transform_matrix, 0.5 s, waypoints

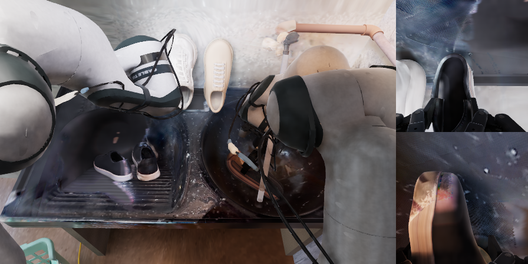R 493 -210 -171, -24 32 -92, 71 -58 -39, 89. L 661 161 100, 67 -12 -74, 13 99 -5, 52. Camera -2 7 707, 61 -2 -79, -1 -100 2
right matrix: 0.659 0.712 -0.241 0.493 0.747 -0.582 0.321 -0.210 0.089 -0.392 -0.916 -0.171; gripper: 0.089
left matrix: -0.735 0.125 0.666 0.661 0.058 0.991 -0.123 0.161 -0.675 -0.052 -0.736 0.100; gripper: 0.052

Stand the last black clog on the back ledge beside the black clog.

right matrix: 0.661 0.711 -0.240 0.491 0.745 -0.583 0.324 -0.210 0.091 -0.393 -0.915 -0.167
left matrix: -0.737 0.129 0.664 0.663 0.060 0.990 -0.125 0.160 -0.673 -0.052 -0.737 0.097; gripper: 0.012
